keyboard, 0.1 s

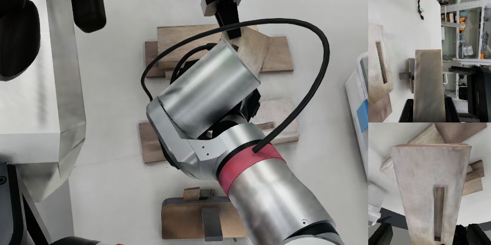R 60 752 362, 17 87 46, -90 -5 43, 85. L 77 769 473, 27 35 -89, 1 -93 -36, 28. Camera 988, 0 93 38, 100 0 0

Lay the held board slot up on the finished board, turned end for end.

R> d1 f4 w2 L> x15
